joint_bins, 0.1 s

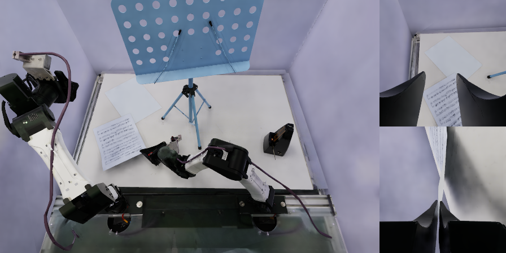R joints 69 127 62 45 19 103, 231 218 63, 63 71 -32, -30 -17 -94, 2. L joints 37 70 92 -40 41 10, 319 414 425, 97 -8 -23, -7 -100 2, 45. Camera -165 2 957, 51 0 -86, 0 -100 0

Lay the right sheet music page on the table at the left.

128 129 128 129 128 128 0 128 128 128 128 128 128 127
